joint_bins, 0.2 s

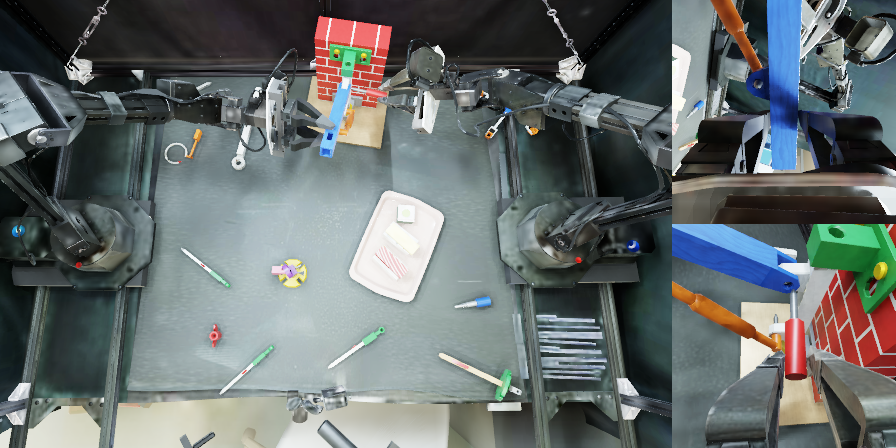R joints -52 -4 42 -82 -30 51, 266 -115 169, 26 83 -49, 96 -19 18, 13. L joints 39 15 32 57 -64 -144, 163 -7 213, -17 -98 0, 35 -6 94, 22. Camera -165 -10 877, 23 -1 -97, -1 -100 1

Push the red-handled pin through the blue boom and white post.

129 126 128 126 129 131 0 128 128 128 128 128 128 0
